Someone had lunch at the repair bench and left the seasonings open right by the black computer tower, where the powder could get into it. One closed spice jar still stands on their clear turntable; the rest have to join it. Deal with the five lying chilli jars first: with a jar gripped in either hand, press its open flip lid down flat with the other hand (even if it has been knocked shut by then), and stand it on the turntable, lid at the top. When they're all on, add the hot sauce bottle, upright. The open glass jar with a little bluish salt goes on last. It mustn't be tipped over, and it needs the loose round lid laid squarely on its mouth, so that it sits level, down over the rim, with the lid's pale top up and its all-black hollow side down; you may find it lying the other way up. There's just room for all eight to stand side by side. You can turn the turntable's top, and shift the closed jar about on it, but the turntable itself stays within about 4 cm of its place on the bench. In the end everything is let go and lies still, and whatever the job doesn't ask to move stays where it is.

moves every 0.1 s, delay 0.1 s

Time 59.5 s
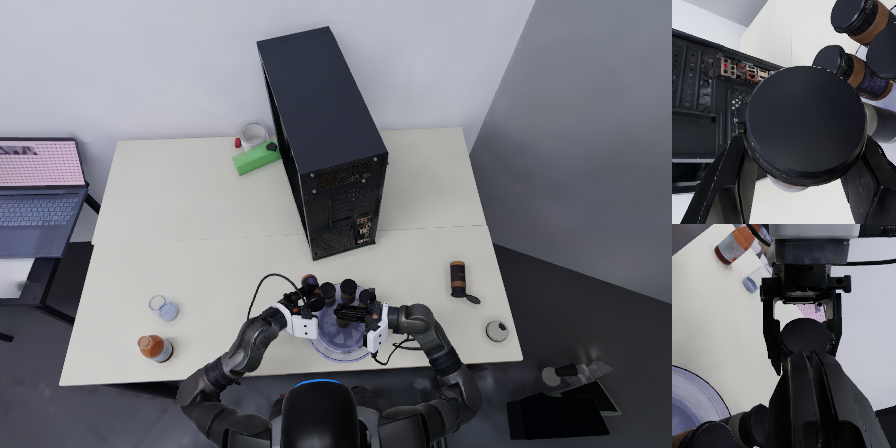C562 R496726314402517514493417555000e563735271 L488735328568541561503581442041e423734273

hold
hold
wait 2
R506503502504504495500 L496502496494499497490
R513506504507508491500 L492504493488498493490
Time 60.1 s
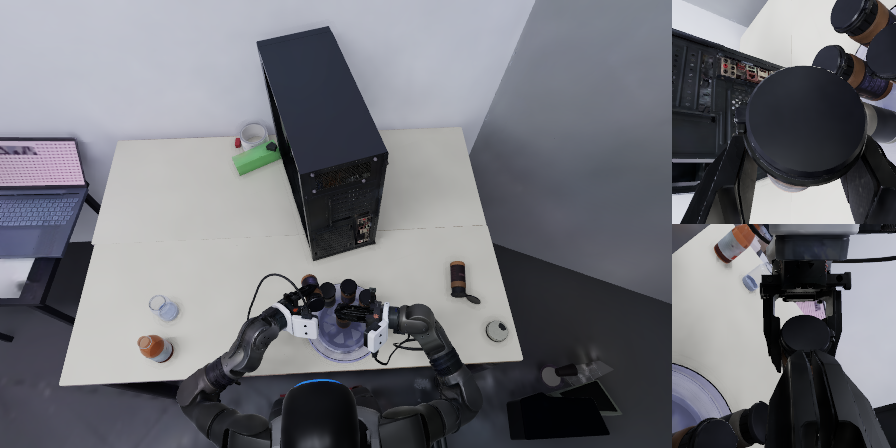C562 R497727315403518515493417555000e563735270 L488735328568541561504581441041e423734272

R526512508514515481500 L488508488476495486490
R537516512518521474500 L487510484468492480490
R546519516521522467500 L493512485465489479490
R550517519521522464500 L498513489465486480490
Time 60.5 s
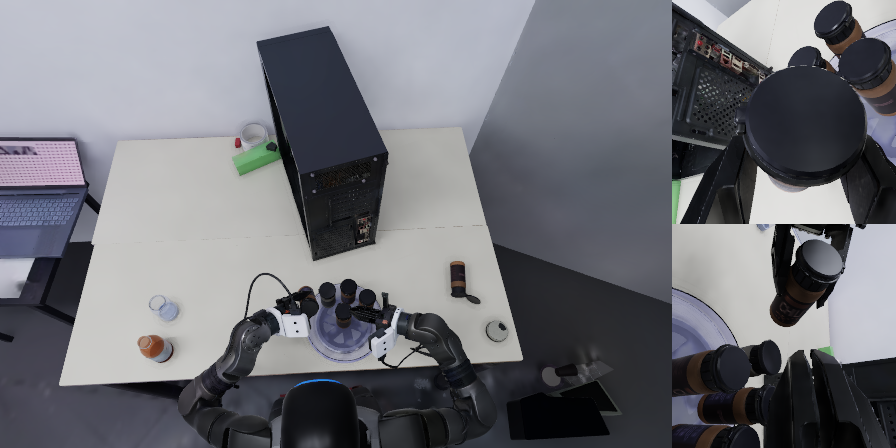C562 R508733317414537536481413545000e568731263 L485737324572544553522559422041e424737270

R555518523519519461514 L502514495468484485490
R559520525517516459505 L502515500471482489490
R563523529516510456512 L502517504473481492490
R567526532514506455510 L503521505474480493490
